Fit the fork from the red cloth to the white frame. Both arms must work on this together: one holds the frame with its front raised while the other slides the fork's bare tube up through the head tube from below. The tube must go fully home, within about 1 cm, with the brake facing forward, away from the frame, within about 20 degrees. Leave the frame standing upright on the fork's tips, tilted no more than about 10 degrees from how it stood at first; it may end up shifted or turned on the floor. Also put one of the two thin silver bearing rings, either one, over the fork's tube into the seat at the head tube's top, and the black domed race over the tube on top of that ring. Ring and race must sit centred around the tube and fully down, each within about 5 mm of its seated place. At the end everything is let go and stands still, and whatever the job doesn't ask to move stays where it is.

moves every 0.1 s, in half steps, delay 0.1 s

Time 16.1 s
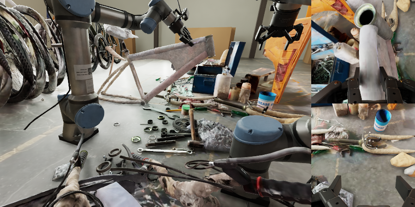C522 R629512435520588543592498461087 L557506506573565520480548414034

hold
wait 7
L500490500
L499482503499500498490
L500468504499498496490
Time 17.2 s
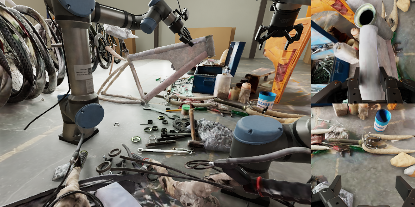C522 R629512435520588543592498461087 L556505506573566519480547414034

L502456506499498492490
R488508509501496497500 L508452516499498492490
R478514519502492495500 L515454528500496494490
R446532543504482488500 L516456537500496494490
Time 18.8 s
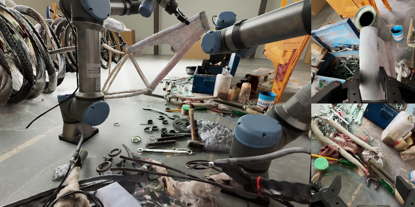C522 R579542475516574565592465517087 L552473536579554528502544410034

R403562576505466479500 L460432541498496490490
R401562577505466479500 L467444530499496492490
R403562576505466481500 L469452525500498494490
R401560577507466480463 L479468512502498493490
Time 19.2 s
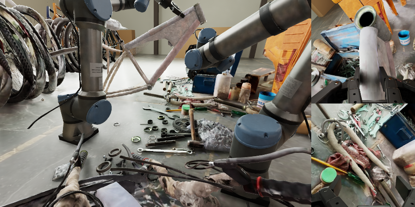C522 R562553489511570570581453534087 L546463544581550530507542410034

R403560576507466480463 L484474508
R401560577507466480465 L492484501
R401560577505466479482 L496488500
R399560578505466479500 L497490499
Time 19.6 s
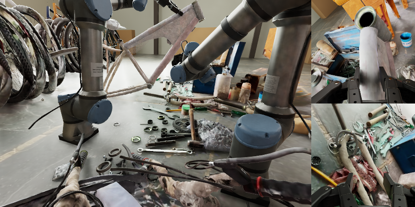C522 R544564503504566575566442548051 L543460546582548530509542410034

R401562577505466479500 L497490499
R403564576507468480500 L499492496
R404564578505468481500 L500494496
R412568584504470483500 L500494496
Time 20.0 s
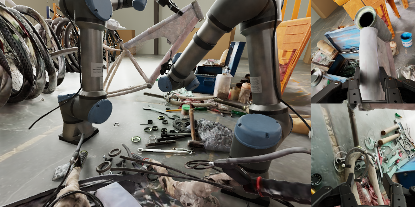C522 R526575518497563577546432557050 L543459546582548531509542410034

R423572588503474486500 L501496497
R446582592503484490500 L501496497
R461584593502490495500 L501496497
R480576581 L501496497
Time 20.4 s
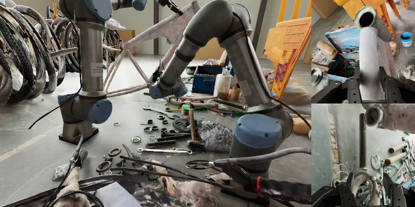C522 R513588534491562578532428561050 L543459546582548531509542410034

R486564570 L501496497
R494544545 L501496497
R495532532 L501496497
R498516511 L501496497
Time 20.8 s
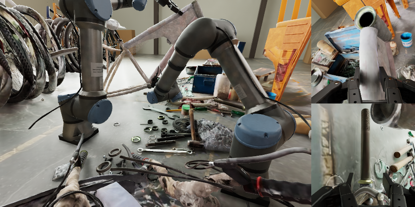C522 R511598545490562578531428562050 L543459546582548531509542410034

R498508507 L501496497
L501496497
L501496497
L501496497
L501496497
L501496497
L501496497
L501496497
R499508509498500501489 L501496497
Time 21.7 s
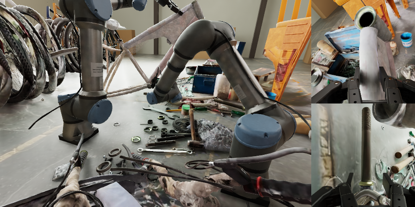C522 R511600546490562578531428562050 L543459546582548531509542410034

R499516520494500502489 L501496497
R497528537491500504490 L501496497
R497534548489500504500 L501496497
R497536548491500504500 L501496497
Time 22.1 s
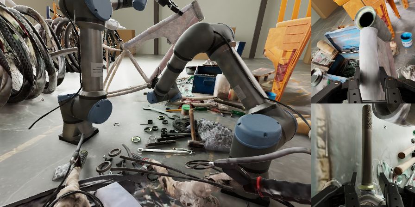C522 R511603551489565575532430564039 L543459546582548531509542410034

R497534542493500503500 L501496497
R497530531 L501496497
R496528527 L501496497
R496520519 L501496497
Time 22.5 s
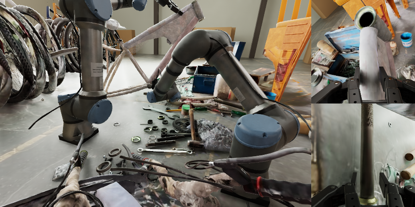C522 R510609558488568573533434567039 L543459546582548531509542410034

R497514514 L501496497
R500506506500500500461 L501496497
R501502502500500500461 L501496497
R500500500500500500462 L501496497
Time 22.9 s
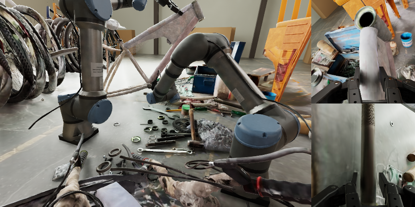C522 R510611560488568573533434567032 L543459546582548531509542410034

R500500500500500500475 L501496497
R500500500500500500474 L501496497
R500500500500500500474 L501496497
L501496497
L501496497
L501496497
L501496497
L501496497
L501496497
L501496497
L501496497
L501496497
L501496497
L501496497
L501496497
R497498499 L501496497
R493498498500498500490 L501496497
R483498494500494500490 L501496497
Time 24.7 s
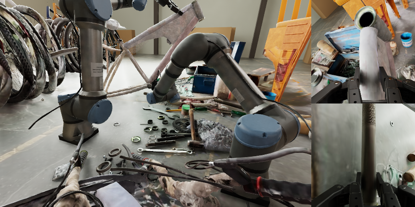C522 R510611560488568573533434567026 L543459546582548531509542410034

R472498489500490500490 L501496497
R463496487501488502490 L501496497
R460494486501488502490 L501496497
R458492486503488501490 L501496497
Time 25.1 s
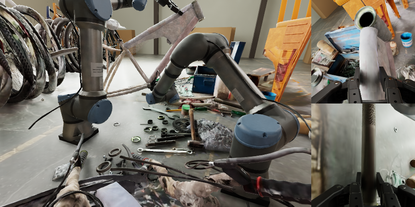C522 R505612559484568572529434569026 L543459546582548531509542410034

R457494484503488501490 L501496497
R459492482501486502490 L501496497
R462494479501484502490 L501496497
R465494471501482502490 L501496497
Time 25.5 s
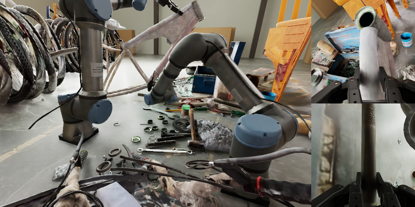C522 R498611556478567570524434571026 L543459546582548531509542410034

R468490467501482502490 L501496497
R471490464501482502490 L501496497
R474492465500482500490 L501496497
R474492465503482501490 L501496497
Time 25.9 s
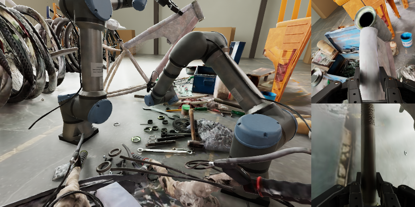C522 R493611550470567567516434573026 L543459546582548531509542410034

R474492465500482500490 L501496497
R474492465501482502490 L501496497
R471494464500482500490 L501496497
R471494470500486500490 L501496497
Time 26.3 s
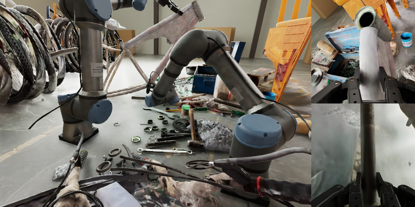C522 R489611544463567564508434575026 L543459546582548531509542410034

R471496475500488500490 L501496497
R479498485500492500490 L501496497
R485500489502494499490 L501496497
R492500495 L501496497
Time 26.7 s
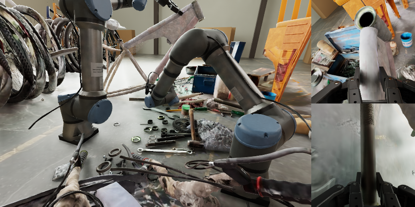C522 R486611540459568561503434575026 L543459546582548531509542410034

R495498498 L501496497
L501496497
L501496497
L501496497
L501496497
L501496497
L501496497
R498498501500500500514 L501496497
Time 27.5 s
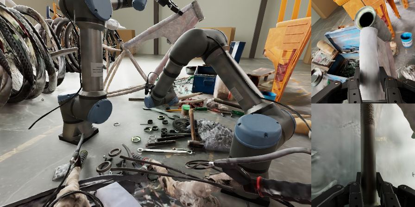C522 R485611539459568561502434575026 L543459546582548531509542410034

R498498501500500500514 L501496497
R498498501500500500514 L501496497
R502500499500500500507 L501496497
L501496497
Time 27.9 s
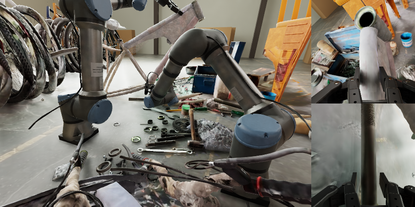C522 R484611539459568561502434575040 L543459546582548531509542410034

L501496497
L501496497
L501496497
L501496497
L501496497
L501496497
R492498501501502497500 L501496497
R483498500503504497500 L501496497
R466498500506506493500 L501496497
R455498500510508492500 L501496497
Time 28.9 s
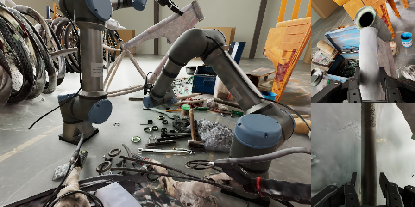C522 R483611539461567562502433574040 L543459546582548531509542410034

R447502501511510489500 L501496497
R449506501508512488500 L501496497
R449506501508512488500 L501496497
R451506500508510488500 L501496497
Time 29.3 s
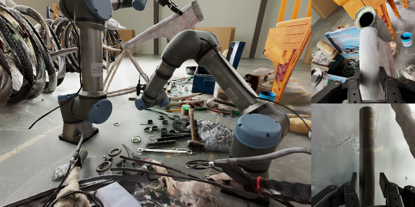C522 R474610540469565569502428569040 L543459546582548531509542410034

R461506500507508491500 L501496497
R474506499504504494500 L501496497
R489506498501502497460 L501496497
R495508498500500500460 L501496497
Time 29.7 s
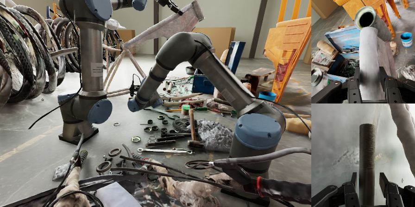C522 R468610540475564573502425566039 L543459546582548531509542410034

R500506500500500500463 L501496497
R500506500500500500475 L501496497
R500508500499500498474 L501496497
R500508500499500498474 L501496497
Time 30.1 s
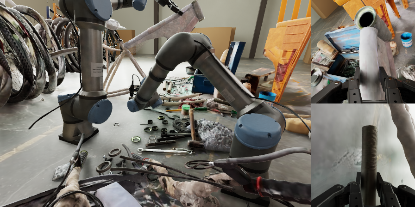C522 R467610540475563573502425566026 L543459546582548531509542410034

R500506500 L501496497
L501496497
L501496497
L501496497
L501496497
L501496497
L501496497
L501496497
L501496497
L501496497
L501496497
L501496497
R490492497499500503490 L501496497
R481486496500500506490 L501496497
R461462489497498514490 L501496497
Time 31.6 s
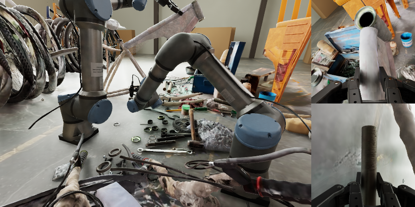C522 R467611540475564573502425567026 L543459546582548531509542410034

R443436486496496523490 L501496497
R453400484490494534490 L501496497
R474378489488494541490 L501496497
R502364489488494541490 L501496497
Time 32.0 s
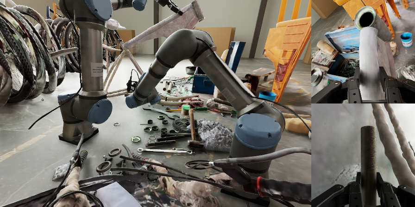C522 R460600537465563569511430570026 L543459546582548531509542410034

R515366490491494538490 L501496497
R528368483493494533490 L501496497
R534370476497492531490 L501496497
R537372468499492530490 L501496497
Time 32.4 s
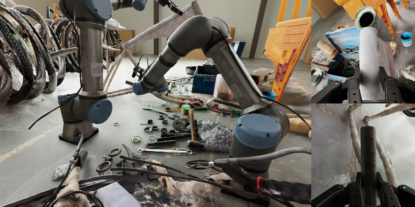C522 R463578535449558564524438575026 L543459546582548531509542410034

R540374465501490530490 L501496497
R542384447499486526490 L501496497
R542394432499482524490 L501496497
R545406416498478522490 L501496497
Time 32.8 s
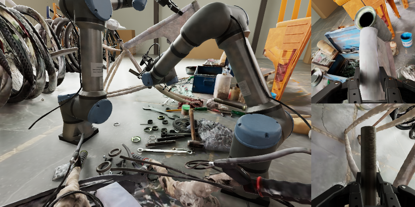C522 R470559527436549559528444578026 L543459546582548531509542410034

R546410413498476522490 L501496497
R551414411499474520490 L501496497
R555414416497474520490 L501496497
R558408434496478523490 L501496497
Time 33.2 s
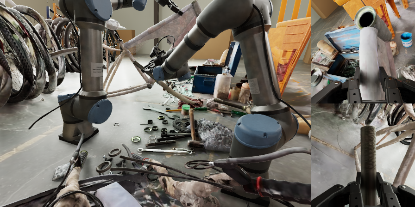C522 R479545512422541547523449583026 L543459546582548531509542410034

R561402453494482524490 L501496497
R552398486493492526490 L501496497
R545396506493498526490 L501496497
R538396526494504528490 L501496497
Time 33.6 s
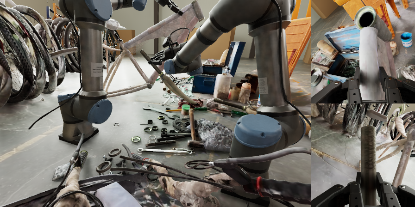C522 R489529505413531537522457587026 L543459546582548531509542410034

R539402530494504528490 L501496497
R550412534493506526490 L501496497
R559420537493506526490 L501496497
R571432539494506524490 L501496497
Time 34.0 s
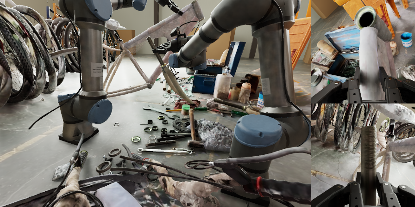C522 R497513511410518539532466589026 L543459546582548531509542410034

R575436537494506524490 L501496497
R579442538495506521490 L501496497
R581444537495506521490 L501496497
R583450536495506521490 L501496497
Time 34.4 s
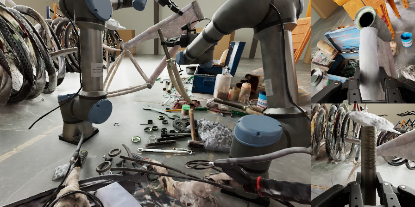C522 R511503519410507543540476588026 L543459546582548531509542410034

R585452536496508523490 L501496497
R576450529497508520490 L501496497
R566446521498510516490 L501496497
R554442507499510513490 L501496497
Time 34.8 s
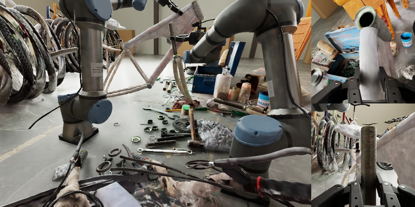C522 R525495525412497547547484587026 L543459546582548531509542410034

R549442500501510513490 L501496497
R548436490501510513490 L501496497
R551438489501510513490 L501496497
R556442485501512513490 L501496497
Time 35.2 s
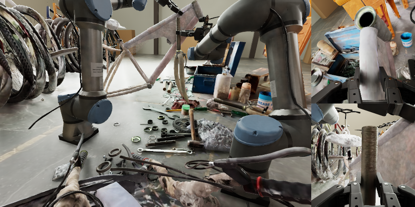C522 R534487526415492553553490584026 L543459546582548531509542410034

R556446485502512512490 L501496497
R554444483502516510490 L501496497
R552442486503518507490 L501496497
R564434488502528506490 L501496497
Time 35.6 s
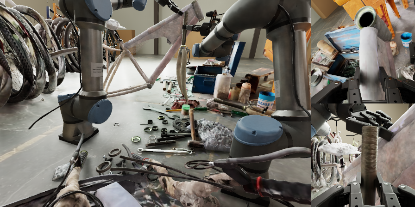C522 R544479525421486560561495579026 L543459546582548531509542410034

R575428490503534503490 L501496497
R588428483503536503490 L501496497
R593434479503534503490 L501496497
R598450475503524501490 L501496497
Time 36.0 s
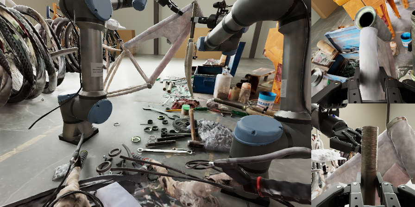C522 R558468524435485575576497565026 L543459546582548531509542410034

R601460472502516499490 L501496497
R605470476504508499490 L501496497
R604472481 L501496497
R605478489 L501496497
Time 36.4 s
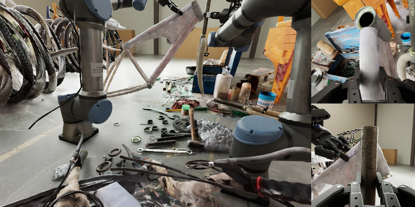C522 R576463520443484581582497557026 L543459546582548531509542410034

R606486495 L501496497
R603492505 L501496497
R604494513 L501496497
R601500523 L501496497
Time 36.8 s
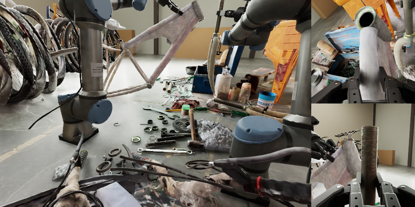C522 R596462521444484581582497557026 L543459546582548531509542410034

R601502527 L501496497
R600510525 L501496497
R600514521 L501496497
R589524513 L501496497
